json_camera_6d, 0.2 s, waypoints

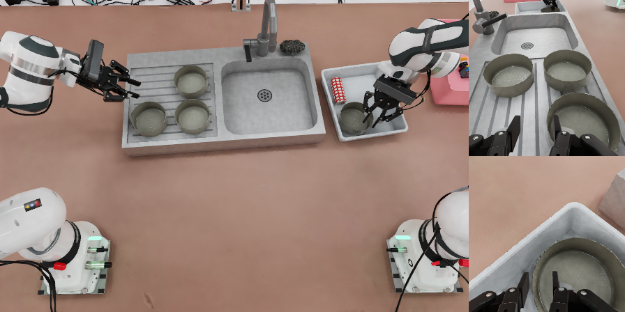R 473 -119 1104, -32 74 60, -83 -52 19, 32. L -315 -213 1014, 79 21 58, 0 94 -34, 43. Camera 1037, -1 -36 -93
{"right": {"position": [0.473, -0.119, 1.104], "rotation": [-0.451, 0.438, -0.778, -0.835, -0.516, 0.194], "gripper": 0.032}, "left": {"position": [-0.315, -0.213, 1.014], "rotation": [0.613, -0.264, -0.745, -0.003, 0.942, -0.337], "gripper": 0.043}}

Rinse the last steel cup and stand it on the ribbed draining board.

{"right": {"position": [0.472, -0.110, 1.111], "rotation": [-0.471, 0.419, -0.776, -0.822, -0.528, 0.214], "gripper": 0.032}, "left": {"position": [-0.324, -0.204, 0.993], "rotation": [0.633, -0.272, -0.725, -0.012, 0.932, -0.361], "gripper": 0.042}}
